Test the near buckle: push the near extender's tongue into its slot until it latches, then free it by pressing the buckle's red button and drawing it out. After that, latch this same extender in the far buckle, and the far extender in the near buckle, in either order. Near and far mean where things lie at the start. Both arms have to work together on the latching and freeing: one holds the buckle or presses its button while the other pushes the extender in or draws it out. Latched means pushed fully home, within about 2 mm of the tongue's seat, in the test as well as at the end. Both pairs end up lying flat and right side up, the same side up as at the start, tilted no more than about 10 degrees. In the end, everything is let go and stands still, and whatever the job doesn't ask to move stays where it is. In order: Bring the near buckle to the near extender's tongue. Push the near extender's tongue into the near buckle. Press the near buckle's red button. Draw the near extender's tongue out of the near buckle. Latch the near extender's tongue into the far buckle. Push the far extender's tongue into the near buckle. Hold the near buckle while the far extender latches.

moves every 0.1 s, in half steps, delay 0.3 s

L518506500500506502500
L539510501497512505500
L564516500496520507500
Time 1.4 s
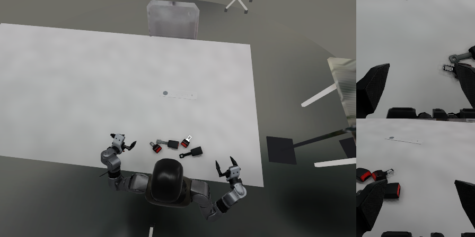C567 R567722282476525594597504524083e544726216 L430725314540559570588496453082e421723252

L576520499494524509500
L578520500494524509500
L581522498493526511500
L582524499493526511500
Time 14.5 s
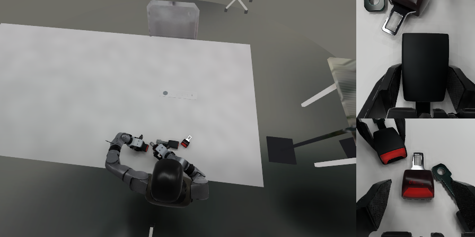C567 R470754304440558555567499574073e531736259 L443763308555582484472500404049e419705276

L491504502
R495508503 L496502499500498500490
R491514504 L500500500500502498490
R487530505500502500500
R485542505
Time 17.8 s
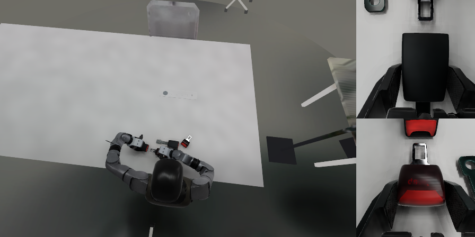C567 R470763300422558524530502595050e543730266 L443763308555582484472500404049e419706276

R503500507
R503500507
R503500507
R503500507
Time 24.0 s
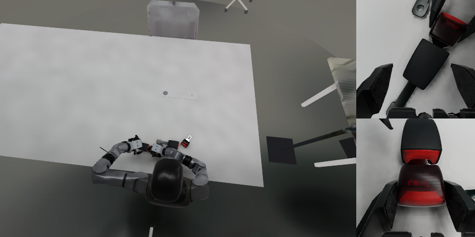C567 R459763304422558526531499595050e532731271 L443751309549582529529516406074e413683262

L498498500512454501506
L499500498512456501506
L499498498510456502500
L499500498510454502500
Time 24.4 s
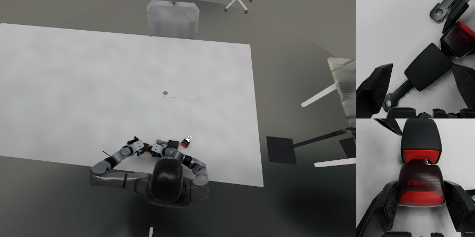C567 R459763304422558526531499595050e532731271 L444751310539579548554523419075e414680261

L497500495510454502500
L499500496512456501500
L497500495508464502500
L499502494506472501500
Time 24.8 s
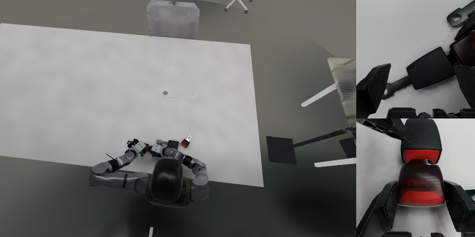C567 R459763304422558526531499595050e532731271 L443750310523574563573530439079e414680261

L497500495503484503500
L501500496502494500500
L499500496
L501500494
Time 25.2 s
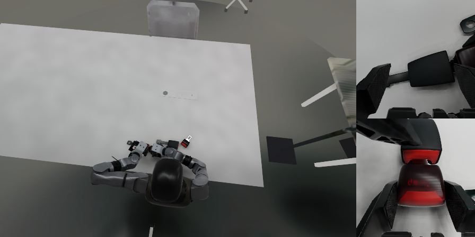C567 R459763304422558526531499595050e532731271 L443750310508570571585533458079e413684262

L501500496
L501500496
hold
hold
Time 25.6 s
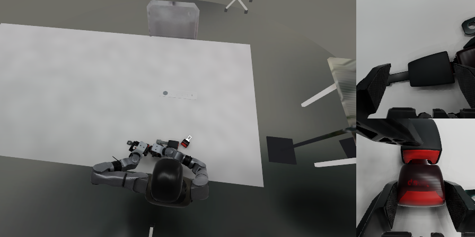C567 R459763304422558526531499595050e532731271 L443750309507571570585533459079e413684262

hold
hold
hold
L500504500501494504500
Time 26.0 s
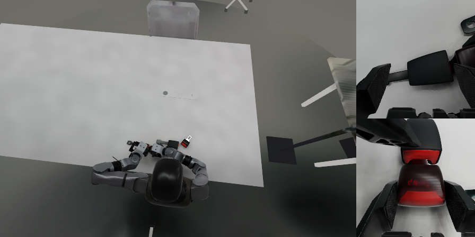C567 R459763304422558526531499595050e532731271 L443750309507571570585533459079e413685262

L502506500500490508500
L506514499500482516500
L508514502501476521500
L503518503502480519500
L493518503501486515500
L484512507502492511500
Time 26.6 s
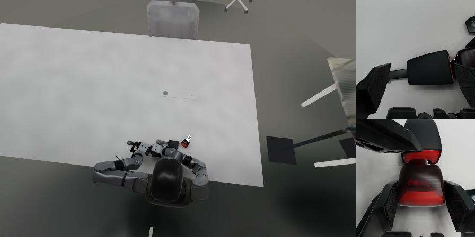C567 R459763304422558526531499595050e532731271 L444752309497570571586538465079e413689264

L482508508501496504500
L487504505
L491502504
R502500499 L490498506
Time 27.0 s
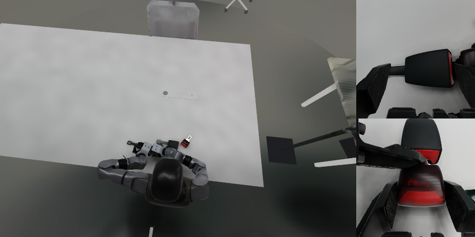C567 R459763304422558526531499595050e532731271 L444755309486570570585545473079e413697268

R504500499 L490498506
R509500498 L490498506
R511500498 L490498506
R513498499 L490496506
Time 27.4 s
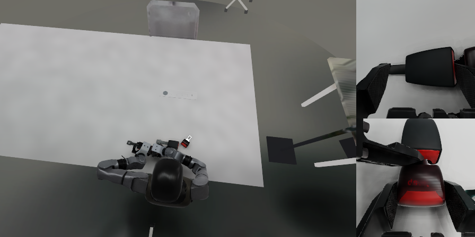C567 R459763304422557525531499595050e533731271 L443755309487571569586543472079e413696267

R513498499 L490496508505498505500
R517498498 L488496507504498507500
R519498498 L486496509504498507500
R523498497 L483496510504498507500
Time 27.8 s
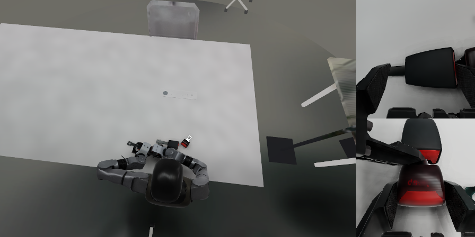C567 R460763303422558525530500595050e534731270 L444756309490572569586541471080e413696267

R525498498 L483496510504498507500
R526498496 L494488507
R528498494 L499480504
R525498498 L503472503
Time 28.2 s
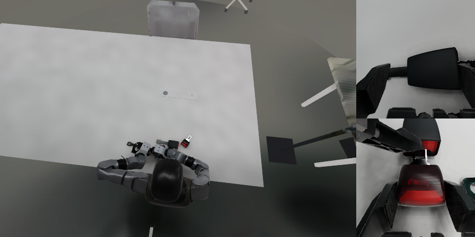C567 R463763302422558525530500595050e537731269 L442756309487571569586543472080e413696267

R520498503 L511472498
R515498506 L511476496
R513498505 L511482496
R513498507 L511484498
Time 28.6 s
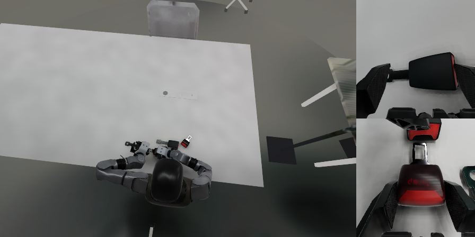C567 R467763300422557524529500596050e541731267 L441752310485569571585546473080e413694266

R508498508 L508490500
R506498508 L510490500
R506498510 L510490500
R506498510 L509486498
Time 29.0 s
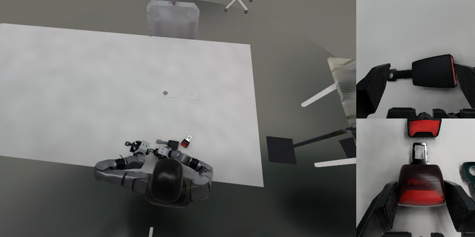C567 R468763299422558524529500596050e542731267 L441749310485569571585546473080e413691266

R506498510 L507488497
R504498509 L507492497
R503498507 L508498500
R503498505 L508500500
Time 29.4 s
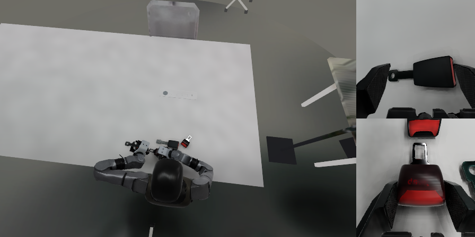C567 R469763299422558523529501596050e542731266 L442747310485569571585546473080e413690266

R501498504 L508500502
L508500502
L506500499
L504500499
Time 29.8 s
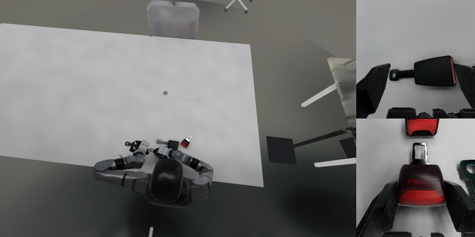C567 R469763300422558524530500595050e542730266 L442746310485569571585546473080e413689265

hold
hold
hold
hold
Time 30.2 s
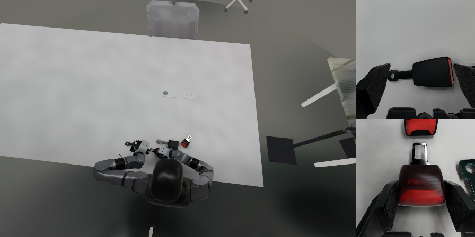C567 R469763300422558524530500595050e543730266 L442746310486570570585545473080e413689266

R511492496500502500490 L506502501498506501500
R525484491 L512502501496514501500
R546480480500510502490 L520504501492522500500
R558478472501514504490 L524506502487528501500
R551476473503514507490 L520504503489526502500
R549476476503512507490 L516504502489524502500
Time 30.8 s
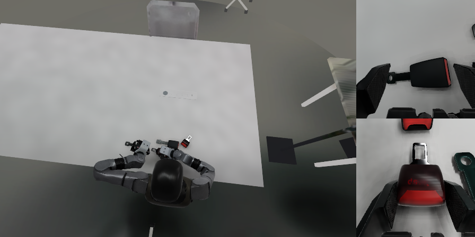C567 R474763300424560526533500595050e545730265 L444747310490571569584543467080e413689266

R553478475503512507490 L518506502489526502500
R557478474504514507490 L519504505489526502500
R557476474506514510490 L519504505489528504500
R559476477506514510490 L522504503489528502500
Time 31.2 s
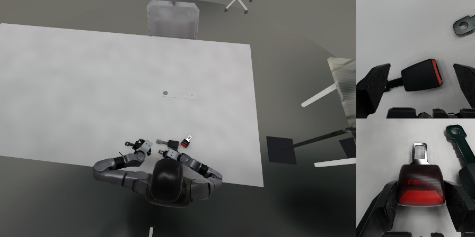C567 R486763295428561533542500591050e555728255 L449747310502576565578539451080e413687266

R558478479506514508490 L520504503489526502500
R547478482506512508490e524464442 L524506503489530502500
R539478484506510508490e516468450 L527506506487536501500
R520480494506504508490 L529506507485540503500
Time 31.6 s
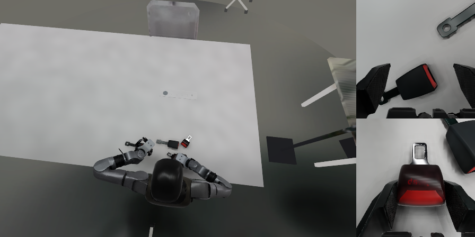C567 R500763289432561541552501586050e563722244 L453748310513581558568535436080e414687267

R506484501507500506490 L529506509485540503500
R493488503505498505490 L529506507485540503500
R496494499 L527506508485538503500
R495496497 L527504508485538503500
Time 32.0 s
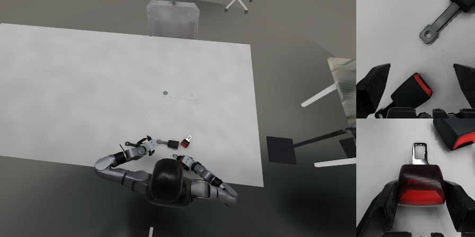C567 R507761287434559546558500582050e566716236 L460749310527586543549527417080e415689271

R495496497 L527506508485538503500
R495496497 L539508509485538503500
R495496497 L551510510487538503500
R497498497 L561512512487538503494
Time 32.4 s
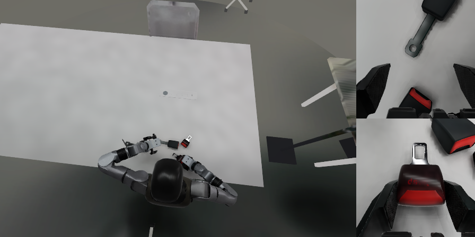C567 R507761288434558547558500582050e566716236 L466750310536589528529518406080e417692275

L557512513487534503494e547534552
L538508515491522502500e535526535
L531504517495516503500
L531500515496516501500
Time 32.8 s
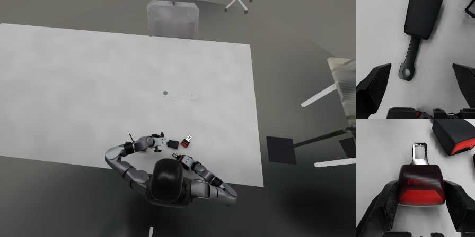C567 R507760287433558547557500582050e566716236 L477752311541591509504508400076e422696284

L536500512496518499500
L528502513498514500500
L524500512500512500500
L520498511500508500500
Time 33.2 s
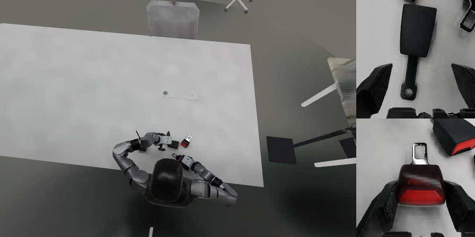C567 R507760287433558547557500582050e566716236 L484753312541591498491502400075e429700290

L516496510500506500500
L516496510500506500500
L516496512500508498500
L516496512500508498500
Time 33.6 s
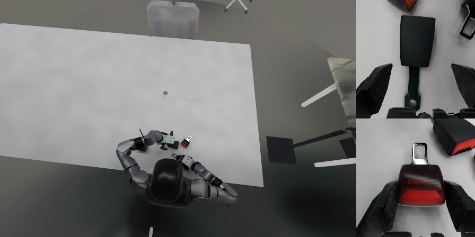C567 R507760287433558546557500582050e566716236 L488754312541591492484499401075e433701293

L516494512502506499500
L514492509
L508492510
L504494509
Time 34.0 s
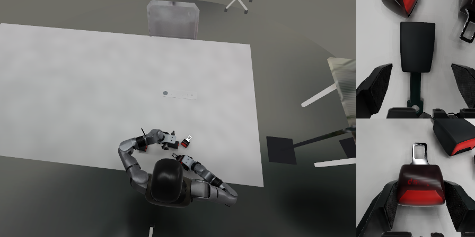C567 R507760287433558546557500582050e566716236 L490755312541591489480497402075e435701294

L504494509
L506492510
L506492510
L504494507
L503496503
L503496503
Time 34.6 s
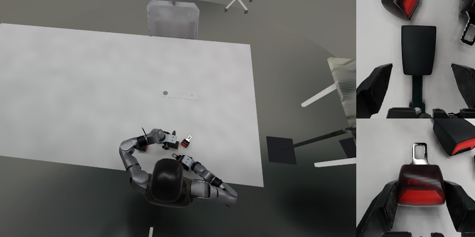C567 R507760287433558546557500582050e566716236 L491754313540591489479498402075e436701294

hold
hold
hold
hold
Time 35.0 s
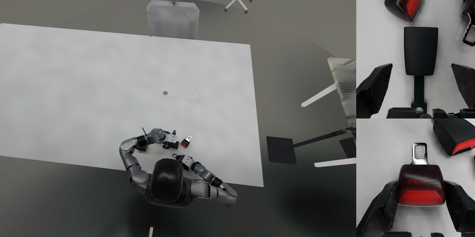C567 R507760287433558546557500582050e566716236 L491754313541591490479499402075e436701294

L506506499
L513512497500502500500
L517528498
L515544497
L509550498
L502548499
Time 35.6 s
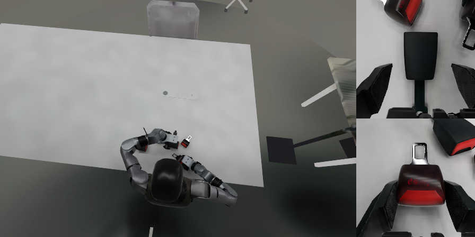C567 R507760287433558546557500582050e566716236 L494755313541591490478499403075e438703295

L498534500
L498524500
L496512499500502502460
L497510495498502501460
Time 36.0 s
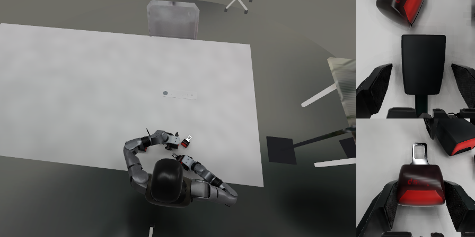C567 R507760287433558546557500582050e566716236 L495762313541591490478499402075e440706295

L497506495498502501460
L499506496498500500460
L497506495498500500460
L497506495498500500460
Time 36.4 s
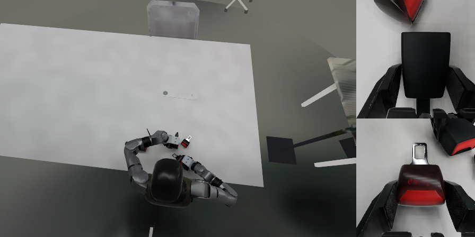C567 R507760287433558546557500582050e566716236 L495763313541591490478499403049e440707295

L496498493498502501490
L494490492
L475484482500514502490
L463480475500524500490
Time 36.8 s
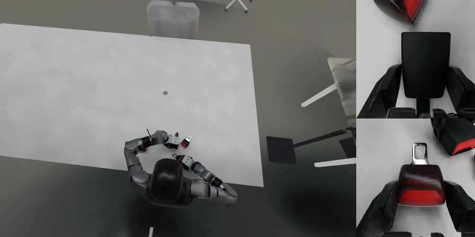C567 R507760287433558546557500582050e566716236 L495763313541591490477499403049e440707295

R496502501 L458482470501532496490
R493504503 L464488469501534496490
R493506503 L469492474501530496490
R493510504 L475498476500526498490
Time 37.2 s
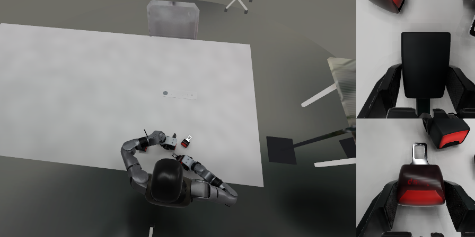C567 R506760287433557546557500582050e566716236 L489762310538591486471497404049e436705293

R491510504 L480500481500520498490
R490510506 L481500483500516498490
R493508504500498498490 L485500486500514498490
R495508505 L488500489500512498490
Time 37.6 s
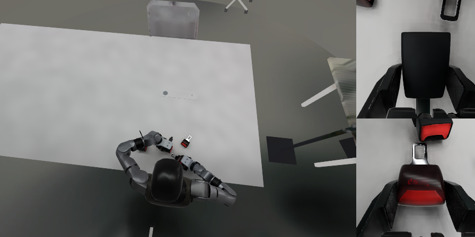C567 R505761287432557546557501582050e565718236 L484761306537591480456498410049e431703291

R497506503 L492500492500508498490
R497506503 L493502494
R495504503 L495506497500504500490
R493506503 L497508497
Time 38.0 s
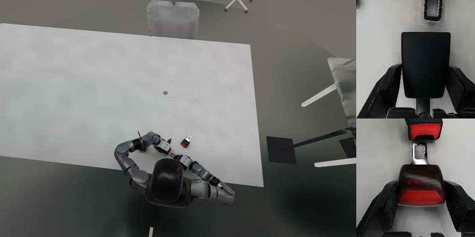C567 R503762288432557546556501583050e564719237 L481762304536591478449499414049e430702290

R495504503 L496508499e497512495
R497504503 L499504498e497512495
hold
hold
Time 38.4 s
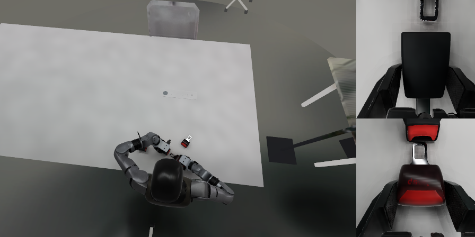C567 R502763288432557545556501583050e564720238 L480763304535591477447499415049e429703289

hold
hold
R499502504500498498490
R498502508
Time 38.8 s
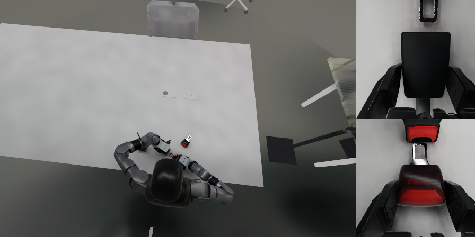C567 R502763288432557545556501583050e563721238 L480763304535591477447499415049e429704289

R491504512500496500490
R484504515
R477504517
R474504516
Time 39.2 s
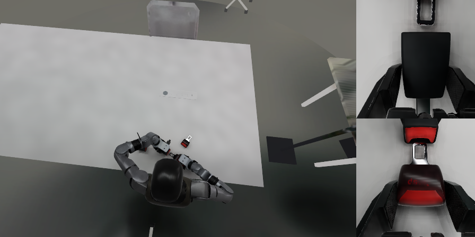C567 R501763290432557546555500583050e563722240 L480763304535591477447499415049e429704289

R472506516
R475506513
R484506509
R486504507
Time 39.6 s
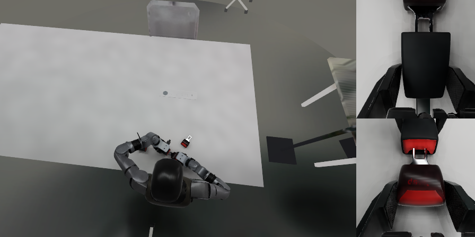C567 R496763294430556545554500584050e560725243 L480763304535591477447499415049e429704289

R487504505
R488504506
R490504506
R491504504
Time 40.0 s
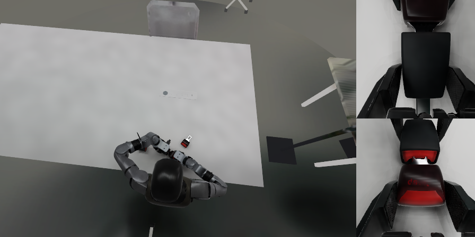C567 R493763295431556545554500584050e558727246 L480763304535591477448499415049e429704289

R490506506
R488506506 L503502497
R488504506 L505502495
R493504503 L506502493
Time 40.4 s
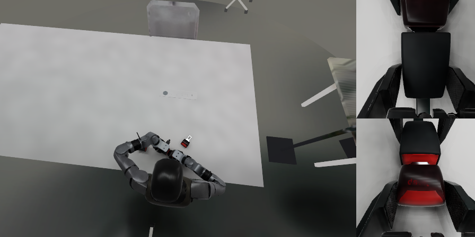C567 R492763296431557544554499584050e557728247 L479763304535591478448499415049e429704289

R496504501 L508502492497504497490
R498504501 L511502490497506495490
R496504501 L509502490497504495490
R498504501 L511502490497504497490
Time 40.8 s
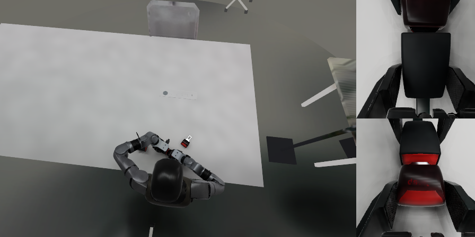C567 R491763297431557545554499584050e556729248 L478763305534592479449499414049e428704288

R498504500 L511502490
R498504500 L511502490
R498504500 L511502490
R498502500 L505502495499502498490
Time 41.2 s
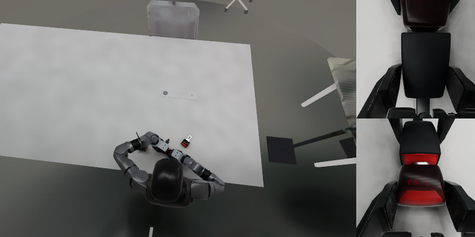C567 R491763297431557545554499584050e555729248 L478763305534592478448499414049e428704288

R500500500500500500490 L500500500500500500490
R500500498500500500514 L500500500500500500514
R498498500500500500512 L502500499500500500513
R498498500500500500519 L504498499500500500519
R498494500500500502510 L503492505502500499510
R496476499500500502505 L503478507502500499506
R496460499 L503462507
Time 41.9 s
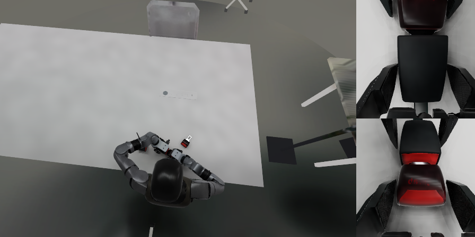C567 R491764297431557545554499584063e555729248 L478764304534591477448498415062e428704288

R512442511498504500494 L487442511502496499500
R528436521497508497494 L475432511502492499500
R548452532493516494479 L454446512500488498500
R561470539489520493482 L442464511501486496500
